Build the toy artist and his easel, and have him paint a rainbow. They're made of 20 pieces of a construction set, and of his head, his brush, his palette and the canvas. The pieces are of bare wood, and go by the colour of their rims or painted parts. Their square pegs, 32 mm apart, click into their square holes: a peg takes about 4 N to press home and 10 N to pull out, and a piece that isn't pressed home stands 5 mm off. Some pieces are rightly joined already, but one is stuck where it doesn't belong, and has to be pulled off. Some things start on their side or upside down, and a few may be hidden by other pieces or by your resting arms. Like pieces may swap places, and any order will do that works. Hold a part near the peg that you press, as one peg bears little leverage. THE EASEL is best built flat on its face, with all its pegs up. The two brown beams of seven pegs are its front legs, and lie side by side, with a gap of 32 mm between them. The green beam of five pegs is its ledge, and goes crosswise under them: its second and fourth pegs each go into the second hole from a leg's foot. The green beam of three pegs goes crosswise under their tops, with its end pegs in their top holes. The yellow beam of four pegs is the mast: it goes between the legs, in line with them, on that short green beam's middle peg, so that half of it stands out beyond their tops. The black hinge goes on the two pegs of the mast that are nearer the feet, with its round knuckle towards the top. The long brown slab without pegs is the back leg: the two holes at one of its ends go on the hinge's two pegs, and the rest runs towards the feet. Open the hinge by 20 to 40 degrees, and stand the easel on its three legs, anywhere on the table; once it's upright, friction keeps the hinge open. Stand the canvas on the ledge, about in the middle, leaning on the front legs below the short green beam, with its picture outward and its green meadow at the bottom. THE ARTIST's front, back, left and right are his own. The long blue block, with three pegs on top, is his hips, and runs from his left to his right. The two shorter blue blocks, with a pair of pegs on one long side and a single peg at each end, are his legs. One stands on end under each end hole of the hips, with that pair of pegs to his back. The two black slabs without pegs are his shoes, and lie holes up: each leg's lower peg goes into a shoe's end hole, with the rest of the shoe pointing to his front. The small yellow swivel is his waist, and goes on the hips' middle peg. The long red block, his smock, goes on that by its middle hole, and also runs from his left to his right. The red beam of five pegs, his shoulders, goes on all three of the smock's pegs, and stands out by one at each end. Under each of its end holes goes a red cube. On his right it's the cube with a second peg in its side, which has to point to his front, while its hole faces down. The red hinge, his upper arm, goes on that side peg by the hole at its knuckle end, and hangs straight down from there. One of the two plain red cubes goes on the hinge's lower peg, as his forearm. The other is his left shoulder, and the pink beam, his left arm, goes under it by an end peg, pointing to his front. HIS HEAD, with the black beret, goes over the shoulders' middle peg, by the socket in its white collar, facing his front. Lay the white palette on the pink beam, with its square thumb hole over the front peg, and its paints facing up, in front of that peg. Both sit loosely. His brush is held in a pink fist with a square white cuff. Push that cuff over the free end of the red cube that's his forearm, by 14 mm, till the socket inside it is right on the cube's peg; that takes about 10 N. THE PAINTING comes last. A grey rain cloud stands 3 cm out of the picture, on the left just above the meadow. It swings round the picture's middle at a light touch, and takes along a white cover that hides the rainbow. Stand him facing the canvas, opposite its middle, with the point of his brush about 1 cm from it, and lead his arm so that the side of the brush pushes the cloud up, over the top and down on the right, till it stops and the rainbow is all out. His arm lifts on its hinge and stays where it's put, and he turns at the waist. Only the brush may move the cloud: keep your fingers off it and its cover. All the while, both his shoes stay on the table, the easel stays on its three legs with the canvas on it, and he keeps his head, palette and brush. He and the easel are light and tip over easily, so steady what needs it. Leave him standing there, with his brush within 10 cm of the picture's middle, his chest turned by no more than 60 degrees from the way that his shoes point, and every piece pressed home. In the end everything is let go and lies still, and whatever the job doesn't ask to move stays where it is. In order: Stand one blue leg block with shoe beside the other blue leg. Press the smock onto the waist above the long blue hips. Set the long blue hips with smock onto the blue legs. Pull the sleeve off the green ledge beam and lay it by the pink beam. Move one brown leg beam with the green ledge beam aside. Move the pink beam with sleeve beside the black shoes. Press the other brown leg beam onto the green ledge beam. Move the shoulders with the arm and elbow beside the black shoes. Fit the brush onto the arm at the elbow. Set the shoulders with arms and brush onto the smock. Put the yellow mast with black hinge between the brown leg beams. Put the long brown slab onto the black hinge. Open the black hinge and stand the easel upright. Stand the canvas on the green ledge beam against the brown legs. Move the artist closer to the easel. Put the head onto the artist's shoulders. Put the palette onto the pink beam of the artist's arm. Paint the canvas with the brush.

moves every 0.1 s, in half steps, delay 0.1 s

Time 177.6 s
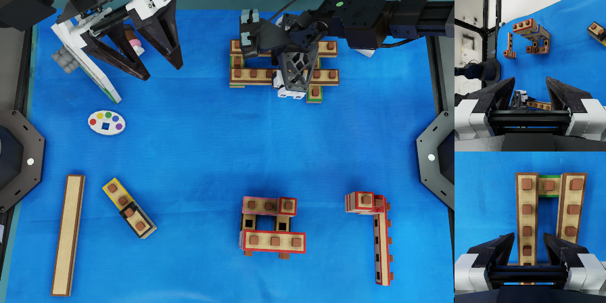C577 R526684335477597500499500600047 L481612301547564440419558498051

R503502497500500500460
R503500497499500499460
R503500497500500500467
R503500497500500500470
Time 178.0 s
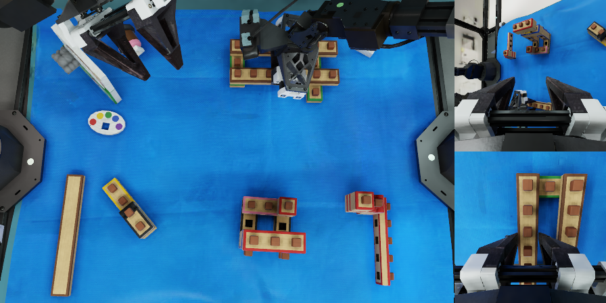C577 R526684335476597500499499600031 L481612301547564440419558498051

R503500497500500500470
R503500497500500500470
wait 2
R504502496
R503500497
R503500497
R503500497
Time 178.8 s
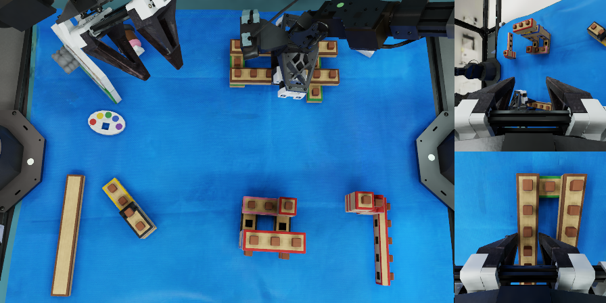C577 R526684335476597501499499600031 L481612301547564440419558498051

R503500497
R502500496
R503500497
R503500497
R503500497
R503500497
R503502497
hold
R504502496
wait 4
R510490493499492499490
R518480487500484497490
R525468480501472499490
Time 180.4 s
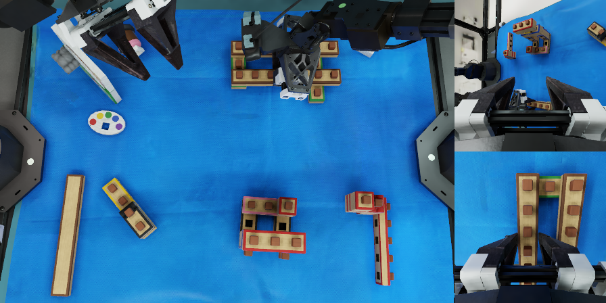C577 R528684334477597499496500600031 L481612301547564440419558498051

R529458476501464501490
R529456473500462503490
R529456473500462503490
R531460474500460503490
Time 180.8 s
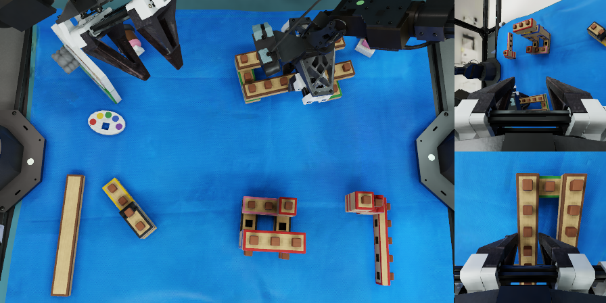C577 R533678329479598494473500596031 L481612301547564440419558498051

R532462473500460503490
R529482481500472503490
R520500492498482504490
R516514499499490501490
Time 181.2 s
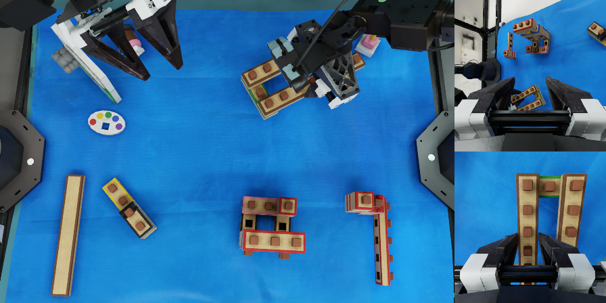C577 R539673324480597489451499587031 L481612301547564440419558498051

R508510503
R501510504
R498512507
R497514508
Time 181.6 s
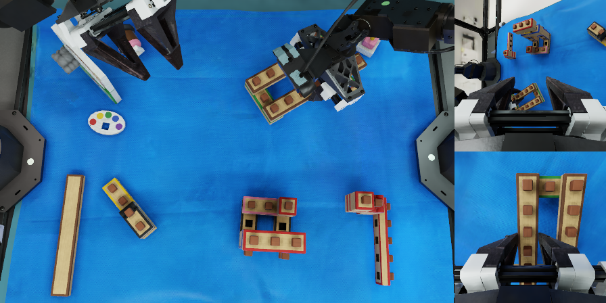C577 R541675323480597489447499585031 L481612301547564440419558498051

R501520510
R501518510
R501512507
R501510504
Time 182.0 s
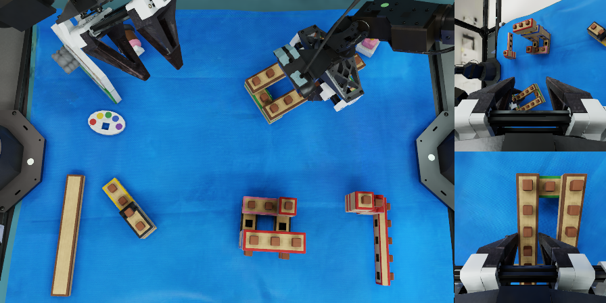C577 R541677324479597489447498585031 L481612301547564440419558498051

R500508506
R500508506
R498506504
R498506504
R498506504
R498506504
R498506504
R500506506
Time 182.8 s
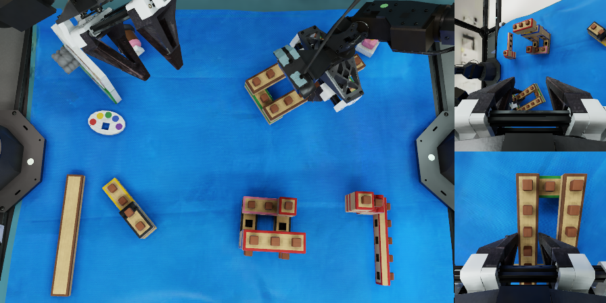C577 R541678324479597489447499585031 L481612301547564440419558498051

R500504506
R500504506
R498504504
R498502504
R498504504
R498502504
R498502504
R498512504
R500522506
R501520504
R501520507499504499490
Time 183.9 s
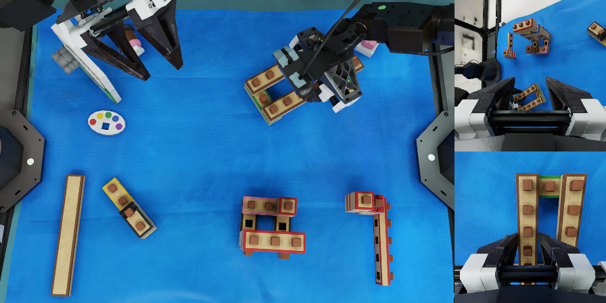C577 R541679324479597489448498585031 L481612301547564440419558498051

R500520508
R501522507
R503516506
R501514504
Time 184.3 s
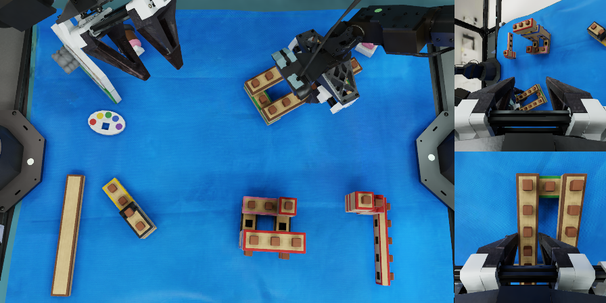C577 R541682325479597489449499586031 L481612301547564440419558498051

R501516504
R501516504
R500516503
R500508503
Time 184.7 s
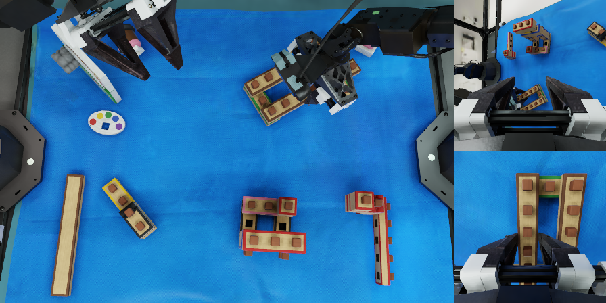C577 R541684325479597489449499586031 L481612301547564440419558498051

R500506503
R501506501
R501504501
R501504501
R501504501
R501506501
R501504501
R501504501
R501504501
R501504501
R501506501
R500504503
R501504501
R501504501
R500502503
R499496501
R499496501500500500518
R499498501501500501518
R497498503501500501515
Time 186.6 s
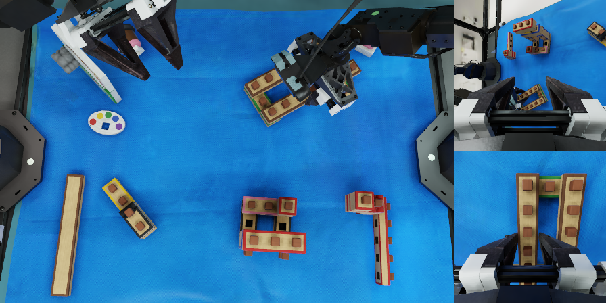C577 R541684325479597489449499586039 L481612301547564440419558498051

R497496503
hold
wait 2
R498478504500502503500
R498456510
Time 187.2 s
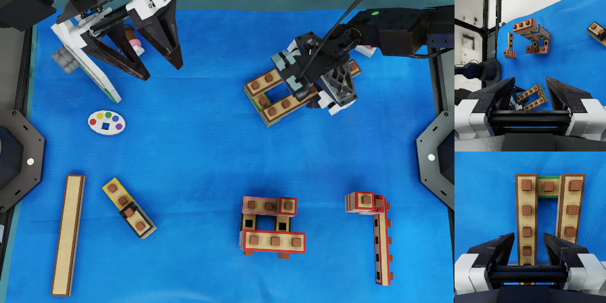C577 R541684325479597489449499586047 L481612301547564440419558498051

R499440501501502501505
R500432492
R497444462499506496500
R493456436496508493500
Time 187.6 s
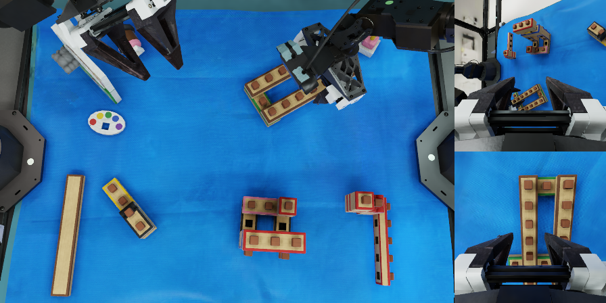C577 R542675324479597489451499587051 L481612301547564440419558498051

R487466424495506491500
R492468423496508490500
R497468426498512489500
R499468422499512490500
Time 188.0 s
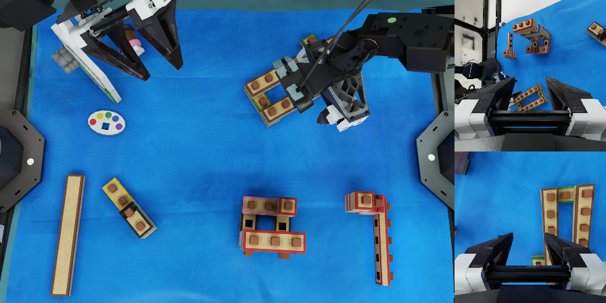C577 R542670311486598487458506591051 L481612301547564440419558498051

R495476447500506494500
R504478448502506493500
R511474441502514490500
R514470424503514489500
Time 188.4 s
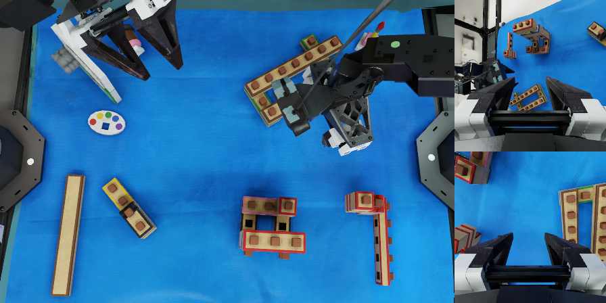C577 R544666300491599487466509594052 L481612301547564440419558498051

R509478448502506493500
R513480452505508493500
R520476448506516492500
R527472429507516490500
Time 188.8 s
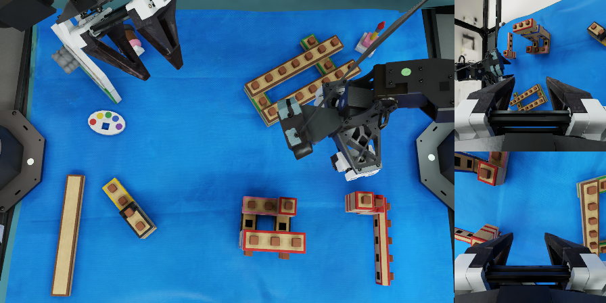C577 R547663290497599489476509597052 L481612301547564440419558498051

R533468429509518492500
R538466435510520493500
R536464439512520495500
R539486442513522496500
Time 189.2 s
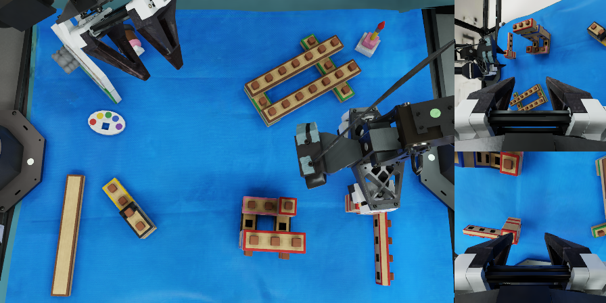C577 R554658278502600495491505599052 L481612301547564440419558498051

R536502450513522499500
R525510468510512499500
R513524485506504497500
R504534496
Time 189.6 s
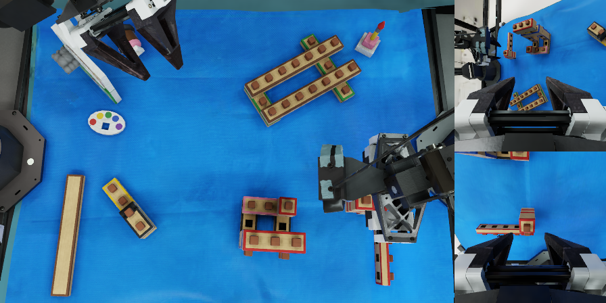C577 R560657270502600500503500600052 L481612301547564440419558498051

R501540499
R501536499
R501532499
R500524500
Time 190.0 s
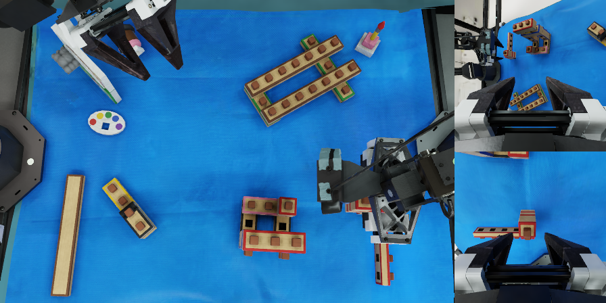C577 R561662270502600500504500600052 L481612301547564440419558498051

R501522499
R500522500
R501524499
R503526500
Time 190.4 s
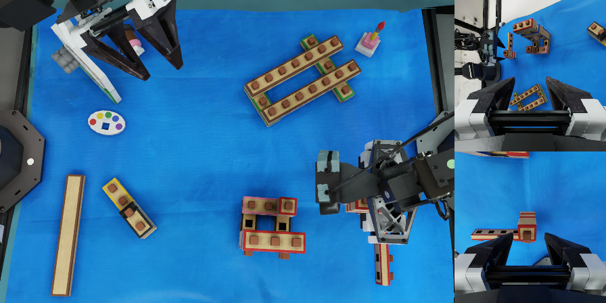C577 R561665270502600500504500600052 L481612301547564440419558498051

R501520499
R500516500
R500512500
R500510500
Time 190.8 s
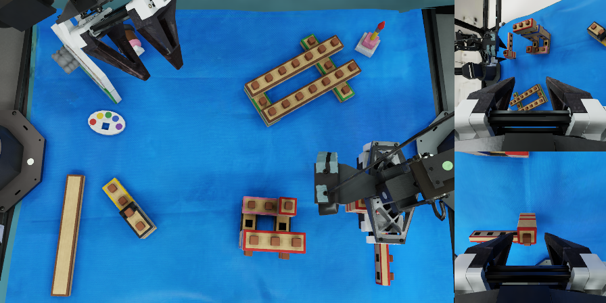C577 R561666270502600500504500600052 L481612301547564440419558498051

R500508500
R501508499
R500508500
R500508500
R500508500
R500508500
R500508500
R501508499
R500508500
R500508500
R499506499
R503508500
R500508500
R500520497
R500530494501500499500
R500540494
R502542496
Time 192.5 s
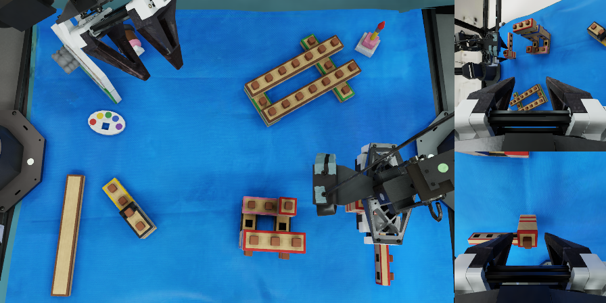C577 R561669270502600500504500600052 L481612301547564440419558498051

R502532496
R503528497
R501526499
R503526500
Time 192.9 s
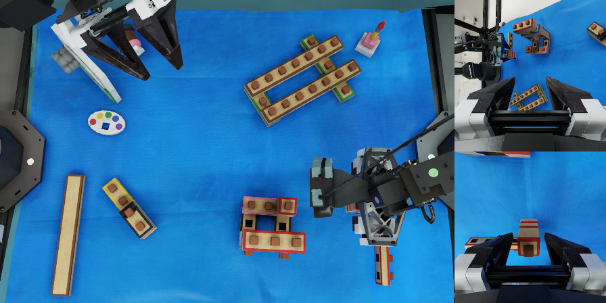C577 R561673269502600500504500600052 L481612301547564440419558498051

R503522500
R503522500
R500522500
R501520501
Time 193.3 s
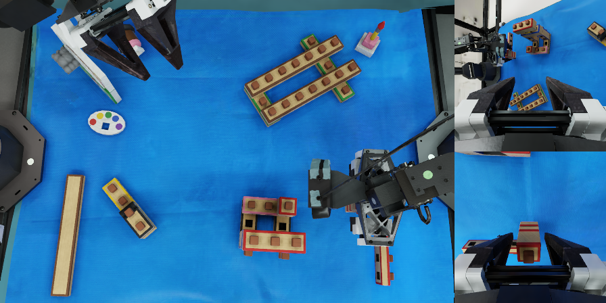C577 R560676269502600500504500600052 L481612301547564440419558498051

R501514501
R501508501
R501508501502498496460
R501508501500498497460
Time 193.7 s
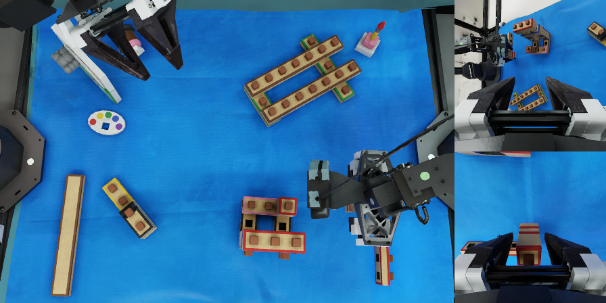C577 R560677269502600500504500600045 L481612301547564440419558498051

R501506501500498497462
R501506501501498499470
R500506503503500497470
R501506501503500497470
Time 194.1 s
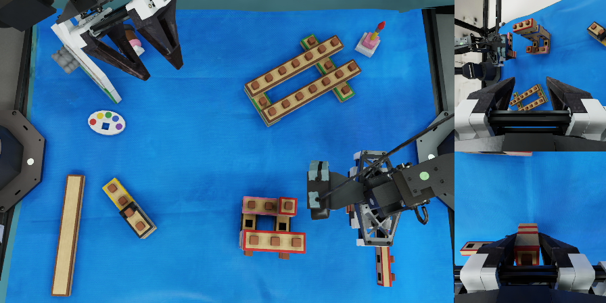C577 R561677269502600500503500600031 L481612301547564440419558498051

R500506503
R500506503
R500506503
R499506501
R499506501
R499506501
R499506501
R499506501
R499506501
R499506501
R499506501
R499506501
R499506501
R496478498500500500490
R493448495500500503490
R492424494
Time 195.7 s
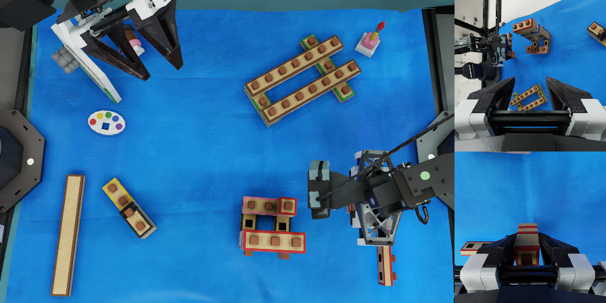C577 R561676269503600500504500600031 L481612301547564440419558498051

R490414493
R495396494
R494380497
R492370500
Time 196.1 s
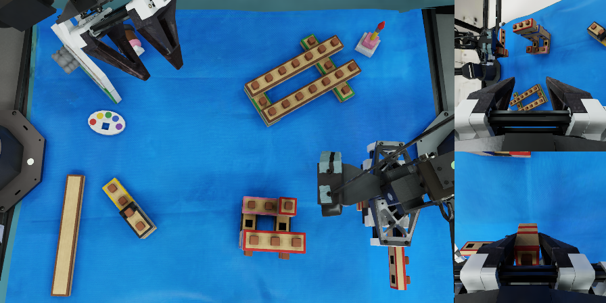C577 R561660269502600500504500600031 L481612301547564440419558498051

R490366501500502503490
R478372509501510501490
R467376517503518500490
R449400531503530500490
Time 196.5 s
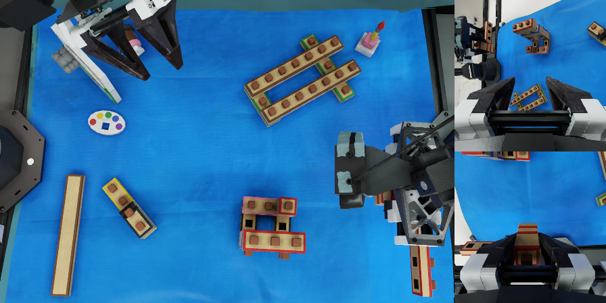C577 R560638270502600500507500600031 L481612301547564440419558498051

R439426540501540499490
R433456548503544500490
R431476552503546500490
R431492555501544501490
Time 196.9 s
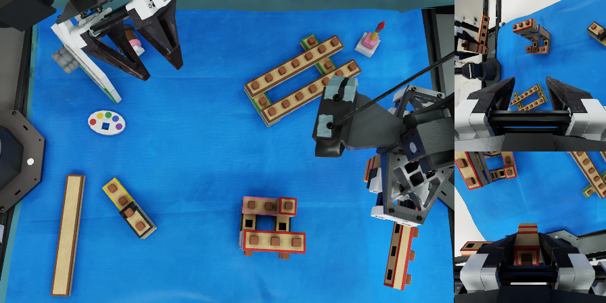C577 R551626276503600500529499596031 L481612301547564440419558498051

R430502559501544501490
R434510564503546503490
R436514567503546503490
R456508546503528503490
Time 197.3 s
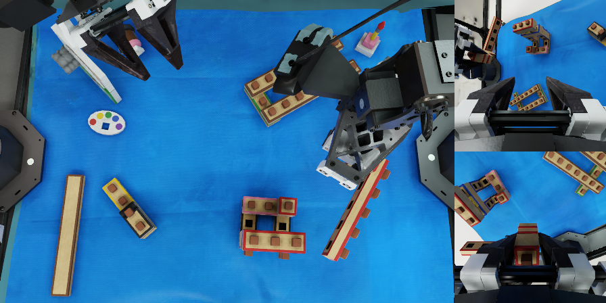C577 R540627286503600500554499584031 L481612301547564440419558498051

R460508551501528501490
R455510558501534501490
R463510548501528501490
R464516555503528503490
